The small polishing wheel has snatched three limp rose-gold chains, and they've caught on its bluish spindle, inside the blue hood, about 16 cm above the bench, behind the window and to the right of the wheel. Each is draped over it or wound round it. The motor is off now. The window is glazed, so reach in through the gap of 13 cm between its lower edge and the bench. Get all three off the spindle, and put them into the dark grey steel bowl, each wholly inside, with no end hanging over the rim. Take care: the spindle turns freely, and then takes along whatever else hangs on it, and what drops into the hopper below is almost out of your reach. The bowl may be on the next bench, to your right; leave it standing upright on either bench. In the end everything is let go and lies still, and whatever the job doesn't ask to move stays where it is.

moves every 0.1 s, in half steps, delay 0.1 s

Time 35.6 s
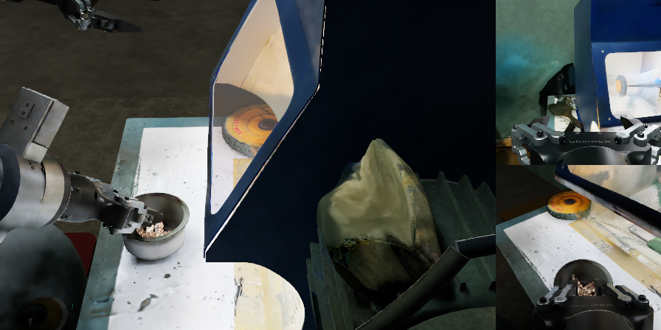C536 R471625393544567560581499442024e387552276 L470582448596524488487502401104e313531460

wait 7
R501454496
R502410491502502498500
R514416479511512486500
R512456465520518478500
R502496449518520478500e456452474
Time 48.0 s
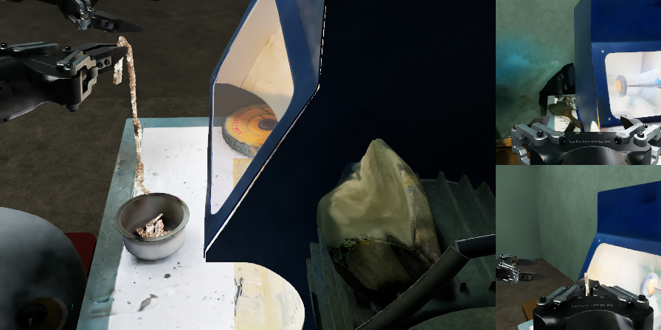C536 R468569392550516585587498450006e386520258 L470582448596524488487502401104e313531460

hold
hold
hold
hold
hold
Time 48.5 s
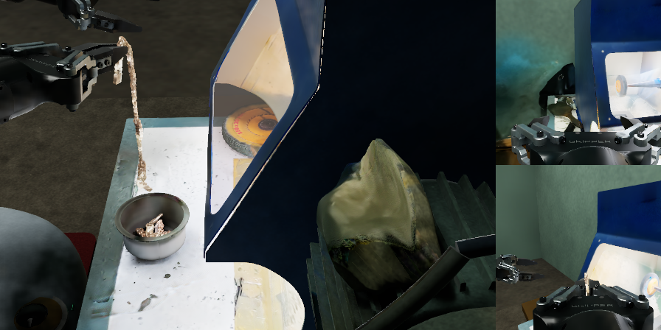C536 R468569392550516585587498450006e386520258 L470582448596524488487502401104e313531460

hold
hold
hold
hold
hold
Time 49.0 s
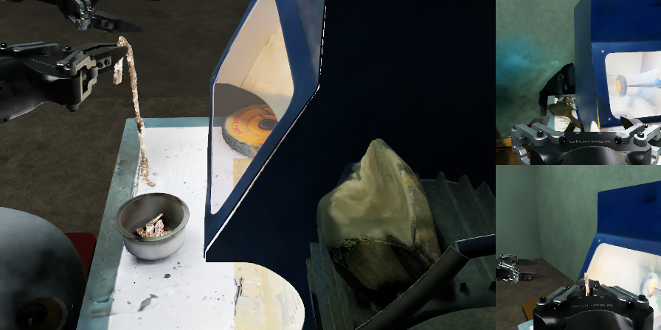C536 R468569392550516585587498450006e386520258 L470582448596524488487502401104e313531460

hold
hold
hold
hold
hold
